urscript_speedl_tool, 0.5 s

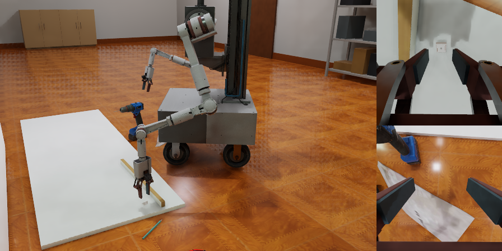R -338 641 2555, -22 97 -14, -52 1 85, 78. L -219 883 1429, 0 100 1, -71 1 -71, 39. Base. Camera 960, 0 34 94, 100 0 0

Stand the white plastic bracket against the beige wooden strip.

speedl(in_tool([0.000, 0.000, 0.000, 0.00, 0.00, 0.00]), a=5) # right
rq_move(1) # right
speedl(in_tool([-0.001, -0.002, 0.054, 0.00, 0.00, 0.00]), a=5) # left
rq_move(125) # left
set_base([0.000, 0.000, 0.000])
